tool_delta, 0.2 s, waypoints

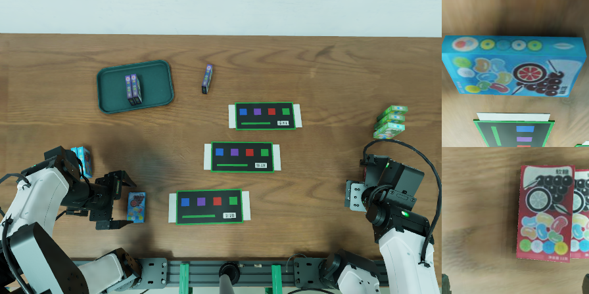R 390 719 136, 34 86 39, 94 -30 -15, 73. L -230 737 104, 47 88 -1, -1 2 100, 89. Camera 799, 1 94 33, 100 -1 0

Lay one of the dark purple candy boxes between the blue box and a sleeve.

R507517502489496498494 L495537479497510515496
